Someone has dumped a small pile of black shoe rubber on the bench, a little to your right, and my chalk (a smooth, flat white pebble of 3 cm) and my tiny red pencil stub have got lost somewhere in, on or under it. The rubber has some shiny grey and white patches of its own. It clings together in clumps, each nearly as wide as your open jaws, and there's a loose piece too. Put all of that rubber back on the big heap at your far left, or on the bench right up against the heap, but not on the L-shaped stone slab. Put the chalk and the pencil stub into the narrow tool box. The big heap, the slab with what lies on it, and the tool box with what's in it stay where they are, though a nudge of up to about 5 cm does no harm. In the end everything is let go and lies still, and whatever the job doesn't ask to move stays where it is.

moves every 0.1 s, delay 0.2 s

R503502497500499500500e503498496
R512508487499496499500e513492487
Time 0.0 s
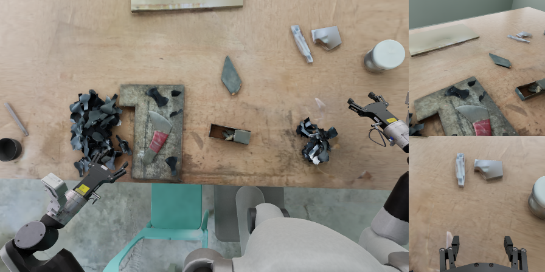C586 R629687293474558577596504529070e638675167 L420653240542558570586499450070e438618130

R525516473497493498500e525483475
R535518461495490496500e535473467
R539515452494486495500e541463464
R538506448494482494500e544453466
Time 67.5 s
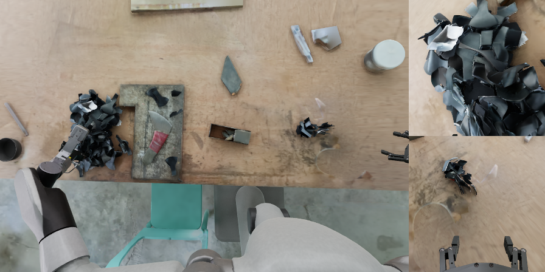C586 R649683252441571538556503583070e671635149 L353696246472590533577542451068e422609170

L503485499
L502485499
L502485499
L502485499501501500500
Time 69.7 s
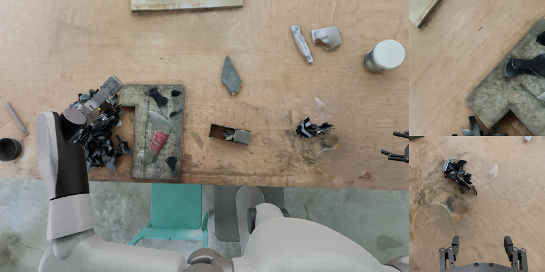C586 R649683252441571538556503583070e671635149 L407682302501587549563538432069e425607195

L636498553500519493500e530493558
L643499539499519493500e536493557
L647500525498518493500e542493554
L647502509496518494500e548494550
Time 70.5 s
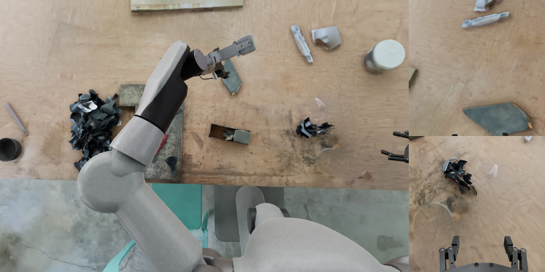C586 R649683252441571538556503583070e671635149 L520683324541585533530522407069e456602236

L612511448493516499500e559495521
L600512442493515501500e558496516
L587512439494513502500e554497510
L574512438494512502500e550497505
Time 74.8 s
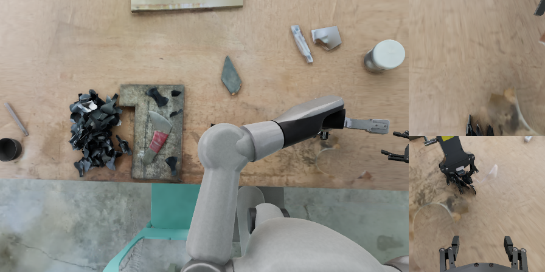C586 R649683252441571538556503583070e671635149 L609708267545589495488500401025e510622245

L500500500500500500494
L500500500500500500494
L500494500500500500494
L500488500500500500504
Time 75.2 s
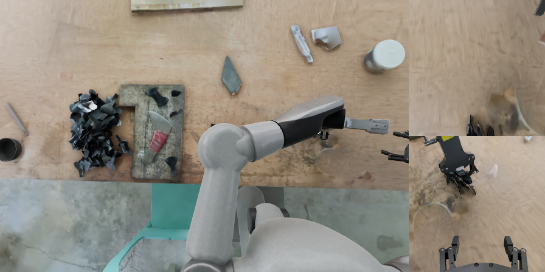C586 R649683252441571538556503583070e671635149 L609708267545589495488500401025e510621245

L501489500
L500489500
L500487500
L500484501
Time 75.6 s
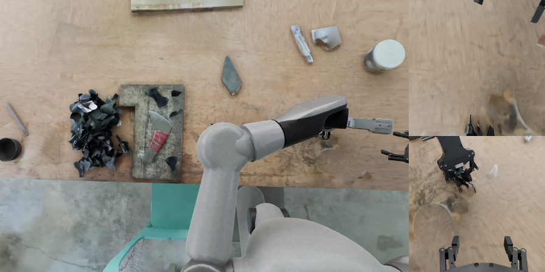C586 R649683252441571538556503583070e671635149 L609704266545589495488500401025e509619245

L500484500e495498501
L500484500e495500501
L501484499
L501486499
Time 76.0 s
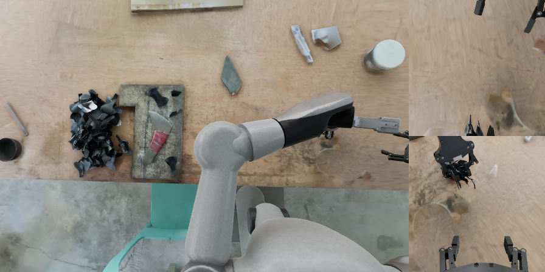C586 R649683252441571538556503583070e671635149 L609698267545589495488500401025e508617246

L500485501
L500484500
L500484500
L500484500
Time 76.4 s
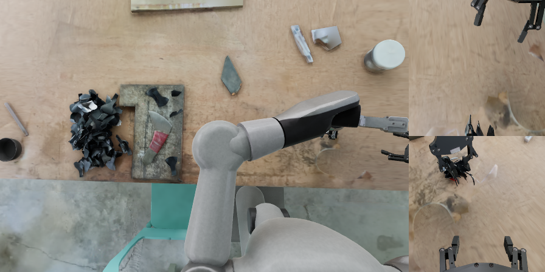C586 R649683252441571538556503583070e671635149 L609692267545589495488500401025e507615246

L500484500
L500484500
L500485500
L500491500
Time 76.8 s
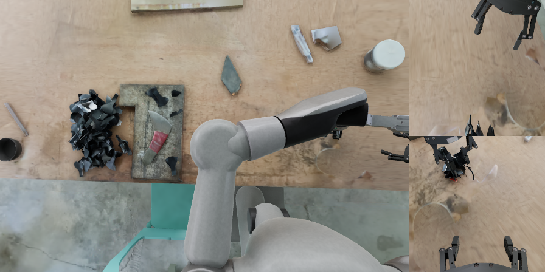C586 R649683252441571538556503583070e671635149 L609686267545589495488500401025e506612247

L500496500
hold
hold
hold
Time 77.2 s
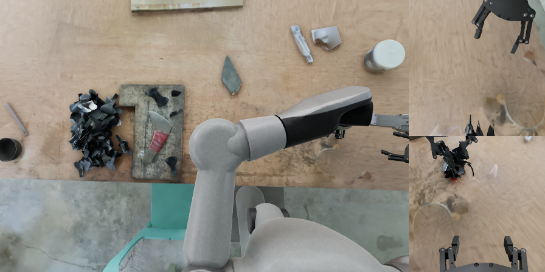C586 R649683252441571538556503583070e671635149 L609684267545589495488500401025e505611247

L498499503e499499500
L492499512500496500500e494499501
L483499526500492499500e486499502
L472498537500488499500e478499503
L462497548500485499500e471498502
L451496555500481499500e465497501
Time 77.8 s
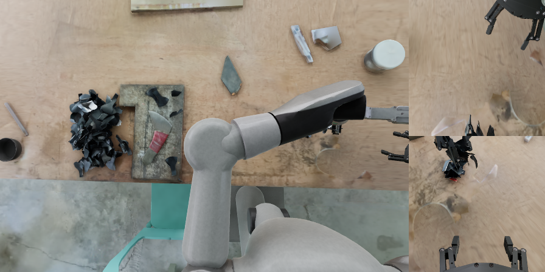C586 R649683252441571538556503583070e671635149 L603683275546589498497500400025e500610247

L439495562501478498500e458497499
L425494565501476498500e452497496
L413494565500473498500e449496492
L401493563500471499500e446496487
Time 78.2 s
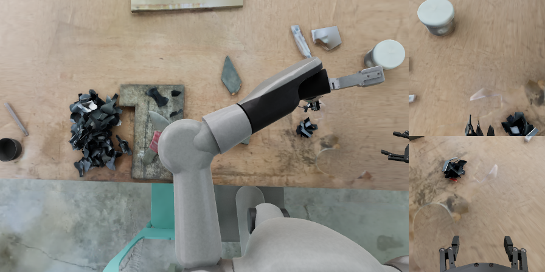C586 R649683252441571538556503583070e671635149 L579681299547587512527499404025e484609247

L388492558501469499500e444496482
L378490551501467498500e442496476
L368490540500467498500e442496470
L361491527500466498500e444497464
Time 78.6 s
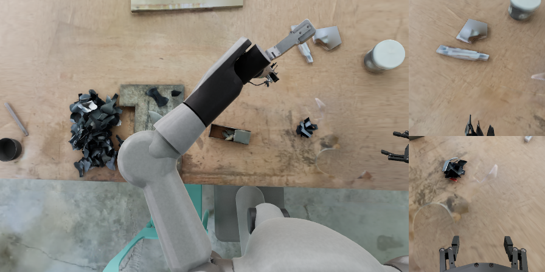C586 R649683252441571538556503583070e671635149 L535678322540586532566498425025e462608239

L356491514500465497500e447497458
L354492499499465497500e451498452
L354493484499465497500e456498448
L359494469499465497500e461499444
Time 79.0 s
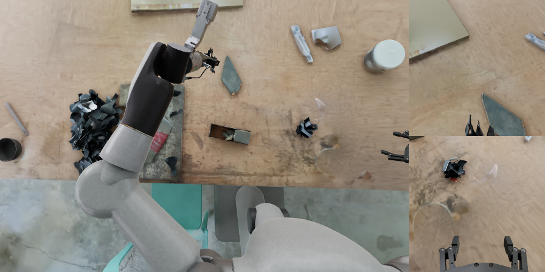C586 R649683252441571538556503583070e671635149 L478674328523585547593494465025e441607223

L365496455499466497500e466500441
L375498443499467496500e473501440
L385499434498468496500e479502440
L398502426498470496500e485503442
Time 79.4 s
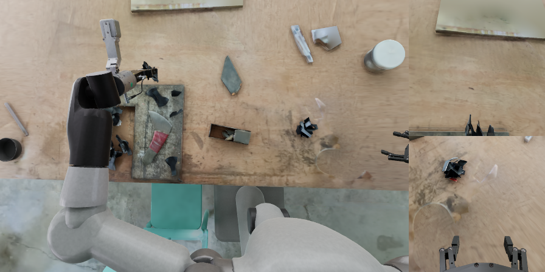C586 R649683252441571538556503583070e671635149 L423672312503585552598488513025e427607200

L411502423499472495500e491503443
L423505421498474495500e495503447
L435506422498477496500e499503452
L447506426498479496500e502504456
